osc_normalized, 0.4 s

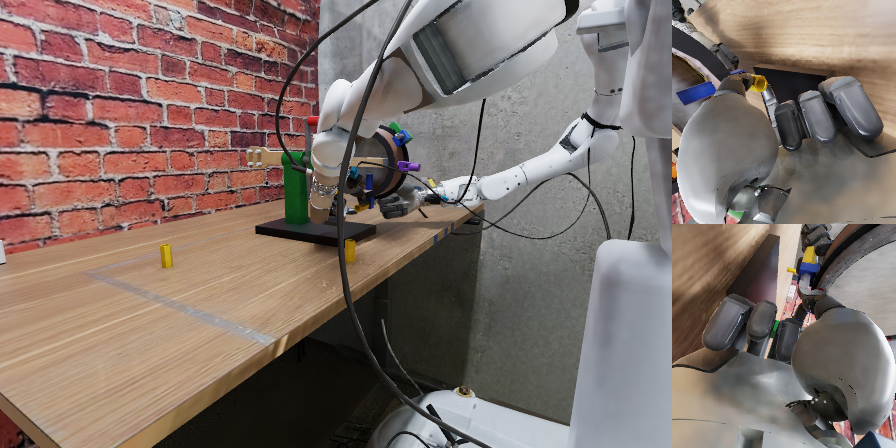R 460 -47 101, -1 100 -4, -88 2 47, 0, tips -54 -159 221, -55 -164 221, -30 -140 134, -6 -137 139, 10 -146 127. L 449 53 88, -41 -80 -44, 70 4 -71, 15, tips -55 158 215, -56 184 217, -28 153 120, -7 157 116, 12 161 110. Camera 28 820 242, 52 -83 -22, -85 -53 0

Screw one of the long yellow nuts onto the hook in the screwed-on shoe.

[-0.001, 0.002, 0.000, 0.000, 0.000, 0.000, 1.00, 0.000, 0.000, 0.000, 0.000, 0.000, 0.000, 0.000, 0.000, 0.000, 0.000, 0.000, 0.000, 0.000, 0.000, 0.000, -0.018, 0.010, -0.004, -0.009, -0.353, 0.013, 1.00, 0.000, 0.000, 0.000, 0.000, 0.000, 0.000, 0.000, 0.000, 0.000, 0.000, 0.000, 0.000, 0.000, 0.000, 0.000]
